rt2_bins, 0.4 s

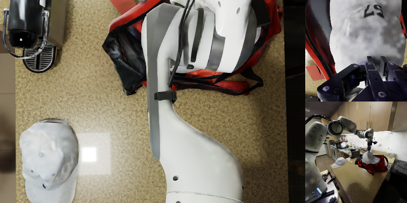R 709 -116 266, -1 0 -100, -96 -28 1, 17. Camera 510 9 1155, 3 0 -100, -2 -100 0

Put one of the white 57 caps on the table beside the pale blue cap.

0 128 128 184 128 128 128 255
